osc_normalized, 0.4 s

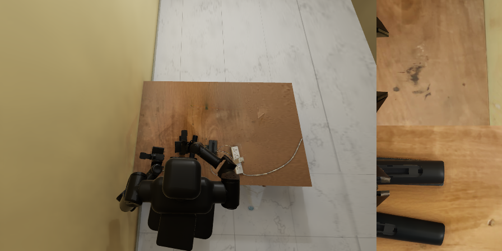R 334 10 95, 26 1 -97, 5 -100 0, 9. L 211 259 95, 2 29 -96, 100 -9 0, 69. Camera 66 -30 1509, 30 1 -95, 2 -100 -1

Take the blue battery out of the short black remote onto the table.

[-0.245, -0.200, -0.023, 0.002, 0.016, -0.004, 1.00, 0.000, 0.000, 0.000, 0.000, 0.000, 0.000, -0.33]
